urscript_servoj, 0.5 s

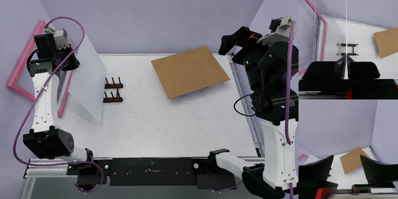R joints 12 63 103 -39 15 18, 291 -278 541, 100 -5 2, -4 -95 -30, 93. L joints 10 85 97 -48 14 -5, 398 334 328, 81 -8 -58, 5 -98 20, 1. Camera -161 11 946, 51 0 -86, -1 -100 0
servoj([0.2164, 1.1033, 1.8053, -0.6819, 0.2578, 0.3056]) # right
rq_move(0) # right
servoj([0.1815, 1.4863, 1.6943, -0.8427, 0.2398, -0.0910]) # left
rq_move(251) # left

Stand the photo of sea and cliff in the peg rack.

servoj([0.1620, 1.4251, 1.5378, -0.6868, 0.2170, -0.1027]) # left
rq_move(255) # left
